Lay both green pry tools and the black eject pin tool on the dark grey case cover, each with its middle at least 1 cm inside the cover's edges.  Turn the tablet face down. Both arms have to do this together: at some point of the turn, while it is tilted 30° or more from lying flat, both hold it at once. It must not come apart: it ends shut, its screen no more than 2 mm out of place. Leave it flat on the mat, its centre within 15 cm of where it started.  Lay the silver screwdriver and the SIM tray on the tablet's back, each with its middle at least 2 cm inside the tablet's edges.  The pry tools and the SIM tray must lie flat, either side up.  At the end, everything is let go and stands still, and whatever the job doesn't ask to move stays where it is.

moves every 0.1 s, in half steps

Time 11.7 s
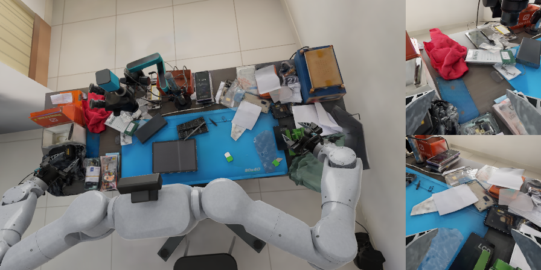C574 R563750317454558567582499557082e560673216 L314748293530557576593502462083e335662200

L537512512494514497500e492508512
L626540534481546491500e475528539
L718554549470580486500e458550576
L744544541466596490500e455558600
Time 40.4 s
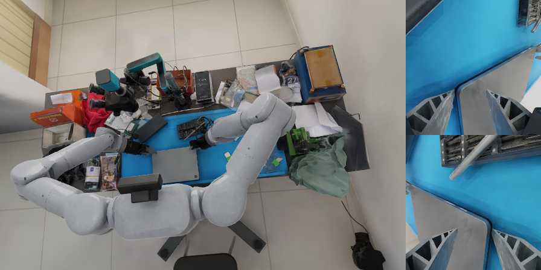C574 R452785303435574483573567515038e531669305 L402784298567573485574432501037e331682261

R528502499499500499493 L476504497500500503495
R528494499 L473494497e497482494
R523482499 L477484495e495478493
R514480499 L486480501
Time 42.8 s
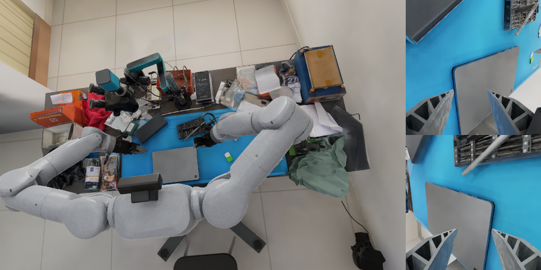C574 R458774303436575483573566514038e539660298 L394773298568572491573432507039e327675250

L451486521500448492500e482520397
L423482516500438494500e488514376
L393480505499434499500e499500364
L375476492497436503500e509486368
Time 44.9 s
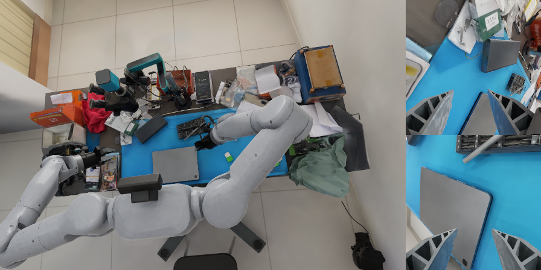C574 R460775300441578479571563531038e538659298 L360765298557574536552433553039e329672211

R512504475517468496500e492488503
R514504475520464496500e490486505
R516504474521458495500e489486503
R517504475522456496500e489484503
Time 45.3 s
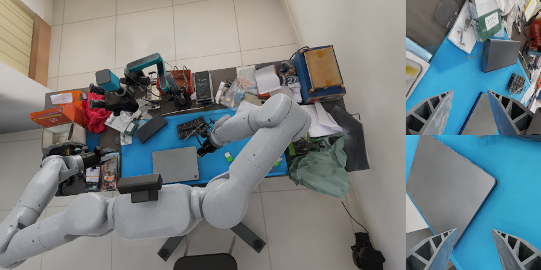C574 R464776294450583475561554558038e537657299 L360765298557574536552433553039e329672211

R519504476524454497500e487484505
R520502478524452497500e486482503
R520500478524450497500e486482503
R520500483525448499500e486482503
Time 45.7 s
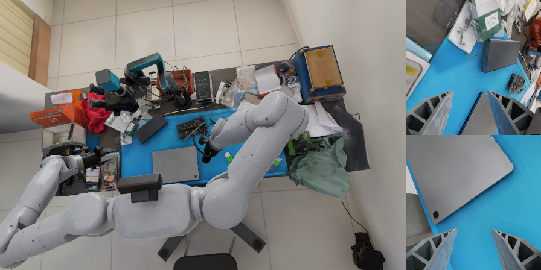C574 R469777290461588475535540585038e534653299 L360765298557574536552433553039e329672211

R519500485526446502500e486480503
R518498486524446500500e485480502
R518496486524448500500e486480501
R516496488523448502500e486480501
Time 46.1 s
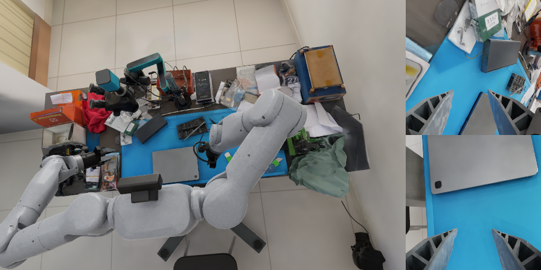C574 R473777288470593478499522597038e532650299 L360765298557574536552433553039e329672211

R515496489521448503500e486482501
R512494492520450502500e486482501
R511492491519452503500e486482501
R508492491519454503500e487482499
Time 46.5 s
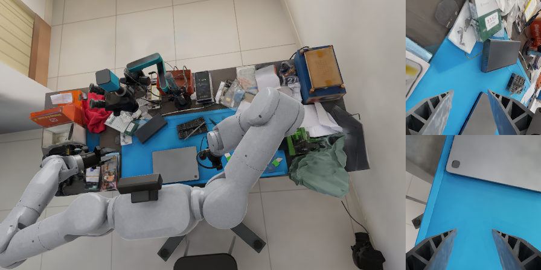C574 R476776286475595483463507593038e530646299 L360765298557574536552433553039e329672211

R507494493516456504500e487484499
R505492494513460504500e489486501
R505492494511464502500e490486499
R504494493510470501500e490488499
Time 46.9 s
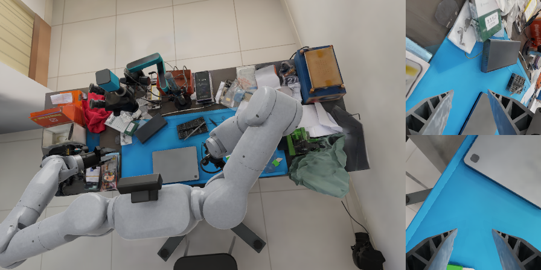C574 R477775286477596486439497579038e528644299 L360765298557574536552433553039e329672211

R502494491507474501500e492490500
R503496494507478501500e493492499
R501496496504484501500e496494499
R501498496501492501500e497496500
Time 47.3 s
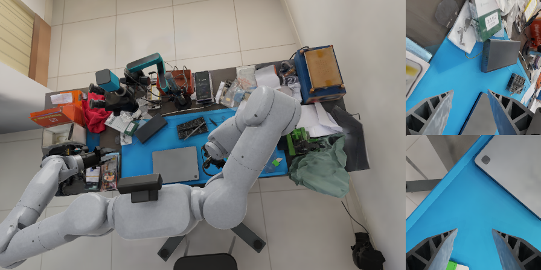C574 R477774285478597487429493570038e527642299 L360765298557574536552433553039e329672211

Re497498500
hold
hold
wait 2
R504502501503494497500e492498503
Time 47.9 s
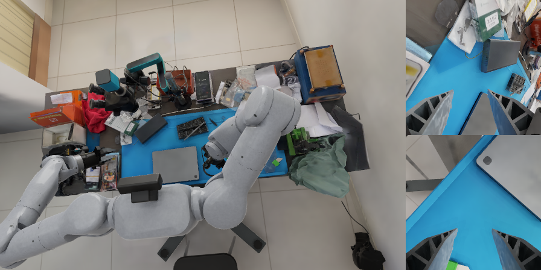C574 R477774284478597487428493569038e525642299 L360765298557574536552433553039e329672211

R520510508508484494500e474492511
R538518515515468489500e447488520
R552524520520452483500e422486526
R557524527523438480500e399486530
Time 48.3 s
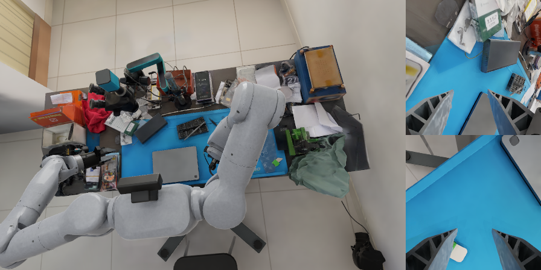C574 R483777288486599494415491552038e518640302 L360765298557574536552433553039e329672211

R555520526522428482500e382490525
R549514526519422485500e372494519
R540510518513418485500e369500510
R532506510506420487500e371508502
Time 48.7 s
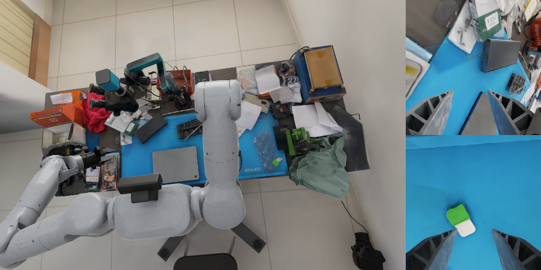C574 R492780292496600503400496492038e492639306 L360765298557574536552433553039e329672211

R523502502501426490500e382512493
R521500498498436493500e400514488
R515498495495452493500e424514488
R511498497497472494500e454508491
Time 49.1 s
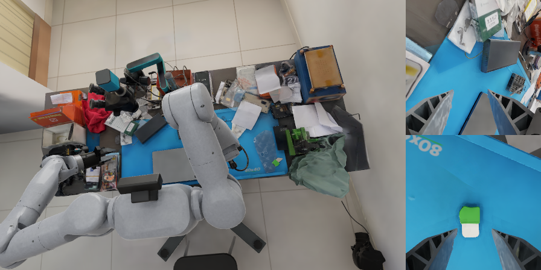C574 R495779291500600500411500454038e474641304 L360765298557574536552433553039e329672211

R504500501499488499500e480504495
hold
hold
hold
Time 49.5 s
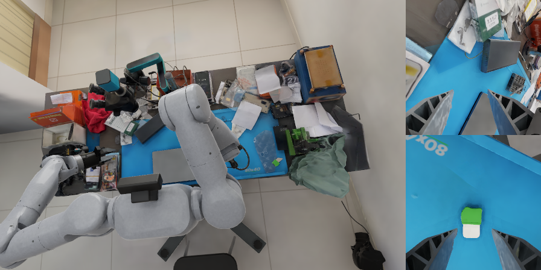C574 R496779292500600500413500451038e472641304 L360765298557574536552433553039e329672211

hold
R503512500
R507524498500504500500
R510530495500506500500e531528525
R510526495500506500500e534524522
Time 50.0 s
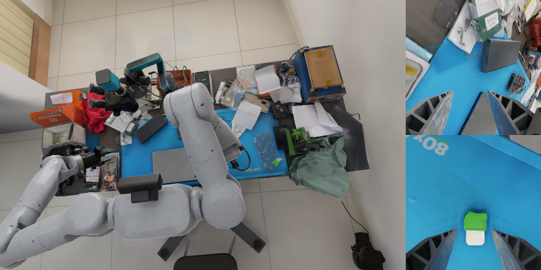C574 R497784292500600500412501452038e474645307 L360765298557574536552433553039e329672211

R501524496
R499524499
R499518499
R499512499
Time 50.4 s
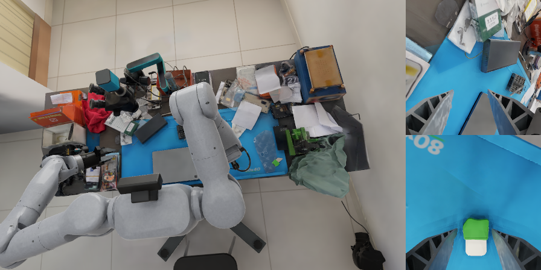C574 R497787291500600500412500453038e477649309 L360765298557574536552433553039e329672211

R499506499500502500481
R497502500500502500481
R497500500500500500489
R497500500500500500492
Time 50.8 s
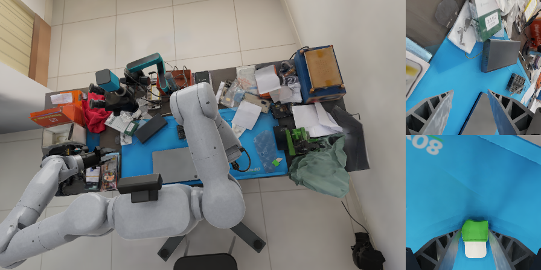C574 R498788291500600500411500454028e477650309 L360765298557574536552433553039e329672211

R497500500500500500492e510498501
R497500500500500500492e510498501
R497488500
R499476499
